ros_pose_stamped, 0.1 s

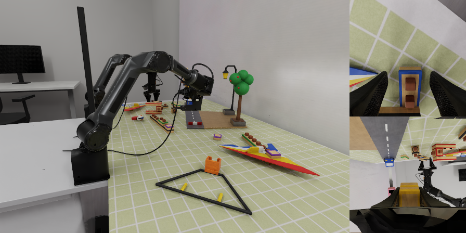R 454 45 143, 14 93 -33, -98 17 6, 31. L 384 526 20, 1 1 -100, 88 47 1, 61. Camera 32 -842 319, 35 89 -28, 93 -36 1
right_pose: {position: {x: 0.4536, y: 0.0454, z: 0.1432}, orientation: {x: -0.513, y: 0.633, z: 0.391, w: 0.428}}
right_gripper: {position: 0.0312}
left_pose: {position: {x: 0.3837, y: 0.5259, z: 0.0200}, orientation: {x: 0.515, y: 0.857, z: 0.008, w: 0.000}}
left_gripper: {position: 0.0610}

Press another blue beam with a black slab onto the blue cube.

right_pose: {position: {x: 0.4535, y: 0.0455, z: 0.1429}, orientation: {x: -0.513, y: 0.633, z: 0.391, w: 0.428}}
right_gripper: {position: 0.0000}
left_pose: {position: {x: 0.3860, y: 0.5232, z: 0.0175}, orientation: {x: 0.515, y: 0.857, z: 0.002, w: 0.002}}
left_gripper: {position: 0.0198}
